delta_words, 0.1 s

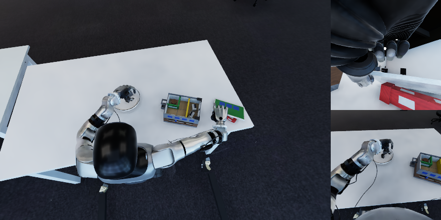R 281 779 456, 6 72 69, -8 69 -72, 27, tips -12 -77 133, -12 -117 132, 0 -81 80, 14 -82 76, 29 -85 72. L -180 712 504, 53 84 9, 11 -18 98, 29, tips -7 72 134, -10 114 132, 0 80 80, 14 84 74, 31 84 74. Camera 831, 0 87 50, 100 0 0

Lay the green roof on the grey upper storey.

R down 7 near 2 tipaway 1 cw 1 open 4t500500500i500500500m500500500 L right 0 tipaway 0 open 3t500501500i500499500m500500500r500500500
